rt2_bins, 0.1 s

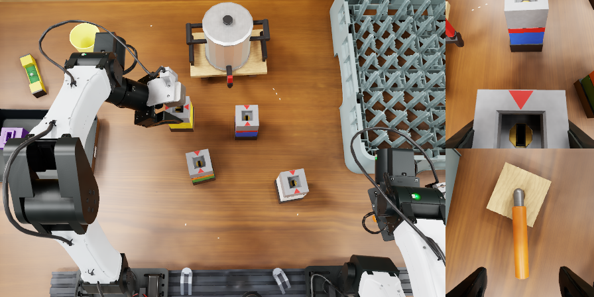R 138 -330 103, 6 -41 -91, -98 -18 1, 55. L 373 127 124, 2 -71 -70, -100 1 -4, 52. Camera 33 24 898, 30 0 -95, -1 -100 -1

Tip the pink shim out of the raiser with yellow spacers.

0 128 128 128 128 128 128 104 129 123 124 128 127 128 140
